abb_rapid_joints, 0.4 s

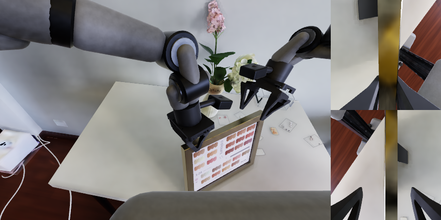R joints -73 71 -70 -108 25 1 -89, 376 -179 250, -41 35 -84, 87 44 -24, 63. L joints -94 36 -90 -117 107 57 4, 290 -12 214, -17 -24 -96, -86 -43 26, 19. Torso joints 588. Base. Camera 65 61 574, 70 0 -72, 0 -100 0
T_ROB_R: MoveAbsJ [-73.0,71.0,-69.6,-108.4,25.0,0.6,-89.0], vmax, fine, tool0;
T_ROB_R: g_MoveTo 62.5;
T_ROB_L: MoveAbsJ [-94.3,35.8,-90.3,-117.5,107.0,57.4,3.7], vmax, fine, tool0;
T_ROB_L: g_MoveTo 19.3;
Set_torso [588.4];
Set_base [0.0,0.0,0.0];

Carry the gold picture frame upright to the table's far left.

T_ROB_R: MoveAbsJ [-72.2,70.5,-73.6,-106.9,23.3,-1.3,-84.9], vmax, fine, tool0;
T_ROB_R: g_MoveTo 43.4;
T_ROB_L: MoveAbsJ [-99.4,34.5,-93.9,-117.7,107.8,54.4,1.5], vmax, fine, tool0;
T_ROB_L: g_MoveTo 5.4;
Set_base [-0.1,0.0,0.0];
